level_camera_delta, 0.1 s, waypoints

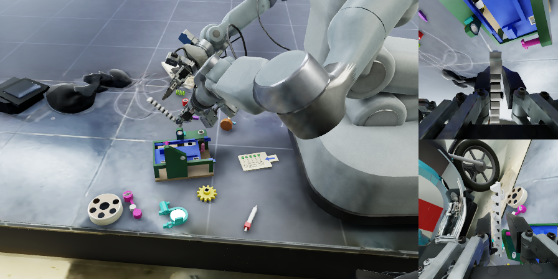R -143 600 909, -53 34 -78, -37 74 57, 21. L -98 652 847, -46 78 42, -46 20 -87, 14. Camera 873, 0 65 76, 100 0 0

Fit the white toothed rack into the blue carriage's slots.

R504497506501499499499 L500500500500500501486
